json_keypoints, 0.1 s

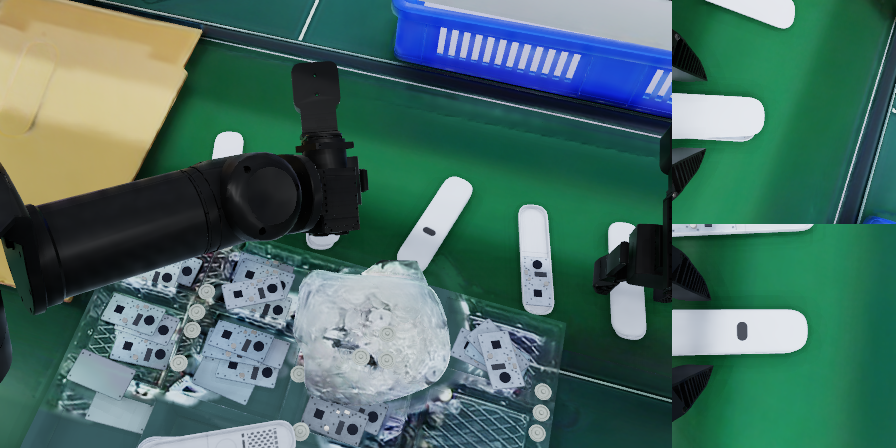R 609 -201 -1, 22 2 -97, 12 -99 1, 54. L 645 193 0, 53 21 -82, 37 -93 0, 56. Camera 145 22 762, 50 15 -85, 29 -96 0
{"right": {"points": [582.1, -203.7, 116.0, 604.3, -164.3, -1.1, 613.4, -237.6, -0.7]}, "left": {"points": [581.4, 167.8, 98.9, 658.9, 157.5, 0.2, 630.8, 228.2, 0.1]}}

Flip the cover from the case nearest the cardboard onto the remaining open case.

{"right": {"points": [582.1, -203.4, 116.1, 604.2, -163.3, -1.1, 613.5, -238.2, -0.7]}, "left": {"points": [580.5, 166.5, 97.3, 653.0, 170.7, -0.8, 636.4, 212.6, -1.0]}}
